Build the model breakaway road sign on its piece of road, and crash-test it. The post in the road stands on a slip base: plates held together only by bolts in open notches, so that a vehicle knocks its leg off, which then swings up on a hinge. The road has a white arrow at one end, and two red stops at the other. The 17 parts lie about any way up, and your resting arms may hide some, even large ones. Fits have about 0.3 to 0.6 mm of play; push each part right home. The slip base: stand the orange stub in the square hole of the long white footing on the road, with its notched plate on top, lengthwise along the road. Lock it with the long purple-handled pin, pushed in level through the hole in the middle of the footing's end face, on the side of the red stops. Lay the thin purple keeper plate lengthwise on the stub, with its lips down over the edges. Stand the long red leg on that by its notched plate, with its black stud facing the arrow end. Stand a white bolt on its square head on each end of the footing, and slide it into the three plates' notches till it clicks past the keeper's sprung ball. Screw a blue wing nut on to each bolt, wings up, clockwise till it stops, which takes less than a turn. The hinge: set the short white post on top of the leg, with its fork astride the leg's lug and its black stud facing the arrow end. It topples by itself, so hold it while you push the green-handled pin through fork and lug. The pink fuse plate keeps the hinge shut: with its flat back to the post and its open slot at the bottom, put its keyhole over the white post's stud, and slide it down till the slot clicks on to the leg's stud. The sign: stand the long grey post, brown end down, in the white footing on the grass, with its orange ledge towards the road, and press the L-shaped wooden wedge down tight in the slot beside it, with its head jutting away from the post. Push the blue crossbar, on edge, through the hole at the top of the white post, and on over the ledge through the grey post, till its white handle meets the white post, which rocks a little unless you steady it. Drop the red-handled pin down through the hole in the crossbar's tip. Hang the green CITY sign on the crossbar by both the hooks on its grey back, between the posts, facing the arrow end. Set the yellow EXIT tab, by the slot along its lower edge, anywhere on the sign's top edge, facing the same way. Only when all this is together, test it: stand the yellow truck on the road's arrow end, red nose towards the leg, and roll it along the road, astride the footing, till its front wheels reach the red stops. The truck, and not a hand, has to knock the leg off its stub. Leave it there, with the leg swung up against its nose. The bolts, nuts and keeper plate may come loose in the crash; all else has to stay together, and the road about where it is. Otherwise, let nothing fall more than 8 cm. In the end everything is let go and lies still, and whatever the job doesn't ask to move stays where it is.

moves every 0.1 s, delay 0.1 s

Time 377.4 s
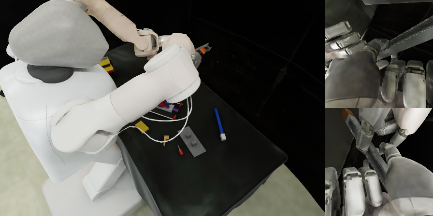C553 R528668453479555581436430531047e506594345 L527671454566569472549488586015e413605469

R502494492e492486497
R503492490e490483497
R503491490
R503492490
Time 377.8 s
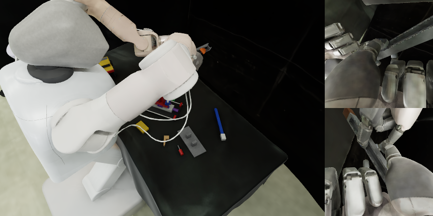C553 R529665449479555581436430531047e504590343 L527671454566569472549488586015e413605469

R503492489
R501495494e493490498
Re494493503
hold
